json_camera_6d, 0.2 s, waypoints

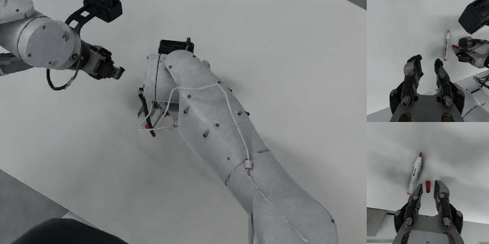R -10 -21 1045, 0 18 98, 100 9 -1, 29. L -143 -105 986, 41 12 91, 79 45 -42, 30. Camera 1045, 0 -18 -98
{"right": {"position": [-0.010, -0.021, 1.045], "rotation": [0.091, -0.980, 0.180, 0.996, 0.089, -0.014], "gripper": 0.029}, "left": {"position": [-0.143, -0.105, 0.986], "rotation": [0.458, -0.885, -0.086, 0.790, 0.450, -0.416], "gripper": 0.030}}

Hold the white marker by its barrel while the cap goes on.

{"right": {"position": [-0.003, -0.026, 0.993], "rotation": [0.088, -0.992, 0.088, 0.995, 0.091, 0.033], "gripper": 0.030}, "left": {"position": [-0.143, -0.105, 0.986], "rotation": [0.457, -0.885, -0.088, 0.791, 0.449, -0.416], "gripper": 0.030}}
